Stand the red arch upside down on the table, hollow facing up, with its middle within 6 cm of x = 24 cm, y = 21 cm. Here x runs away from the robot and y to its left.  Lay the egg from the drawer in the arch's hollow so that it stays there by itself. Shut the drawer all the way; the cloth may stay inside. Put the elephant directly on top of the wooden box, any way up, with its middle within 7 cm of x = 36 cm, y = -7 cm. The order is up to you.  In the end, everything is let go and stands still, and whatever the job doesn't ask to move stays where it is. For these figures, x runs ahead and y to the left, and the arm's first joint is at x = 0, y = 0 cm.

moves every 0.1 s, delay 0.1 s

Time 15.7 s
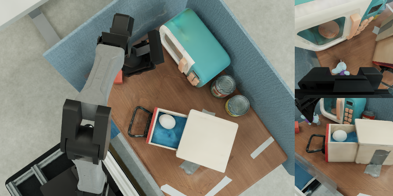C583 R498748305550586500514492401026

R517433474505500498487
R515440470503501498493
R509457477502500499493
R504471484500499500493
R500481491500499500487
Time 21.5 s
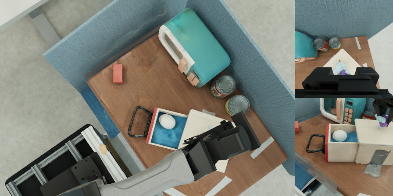C583 R550728248546586522545499411028

R504508503501499500530
R504508503501499500508
R503508503
R503508502
R501508501
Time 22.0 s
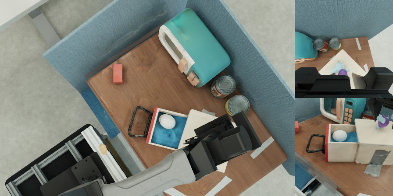C583 R551728248546585523546500411058

R499507500
R498505499
R498503499
R498501499
hold
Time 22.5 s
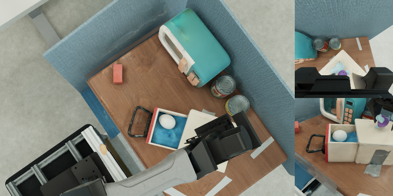C583 R551730249546586524546500411058

hold
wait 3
R489498495498500505500
R478496490496500509500
R472485490495499510500
R470472492495498509500
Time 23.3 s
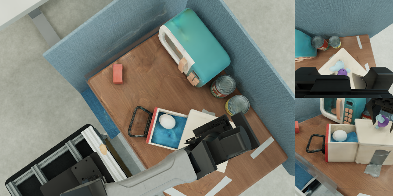C583 R548731247542588522546500411058

R475463504498494503500
R480460515500490498500
R473471524500486498500
R467482528499484500500
R462491528498483502500
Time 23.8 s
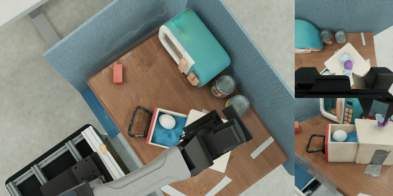C583 R540725251536591523554500416058

R460496526497483503500
R458500524497484504500
R457503522496484504500
R457503521496484504500
R458503522496484503500
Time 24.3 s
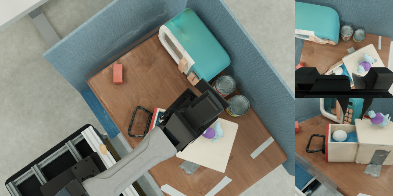C583 R527727263527592527572500430058

R459503522496484503500
R460504521495484503500
R460505520494484503500
R461508519493484504500
R461511519491484504500
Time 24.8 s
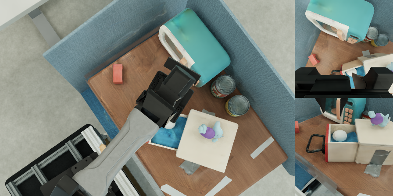C583 R511729276516594530587500451058

R463511519491484503500
R464508521492484502500
R467504524494484501500
R468501527495484500500
R469501528495484500500
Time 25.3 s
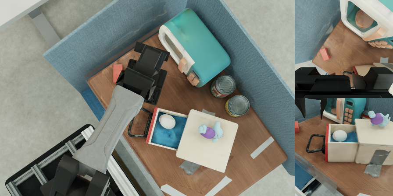C583 R496736285505597523596502472058

R477499519496488499500
R480499516496489499500
R482498514496490499500
R482497517496491499500
R482497516496491499500
